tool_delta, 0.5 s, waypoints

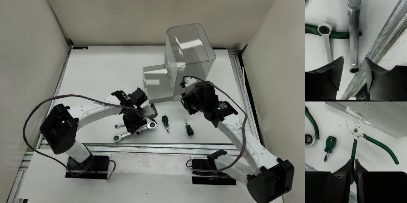R 152 744 380, -39 71 59, 83 0 56, 6. L -111 842 305, 21 97 -7, 35 -14 -92, 40. Camera 913, -1 88 47, 100 1 0

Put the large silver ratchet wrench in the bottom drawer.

R500500500500500500494 L497501503499497500500
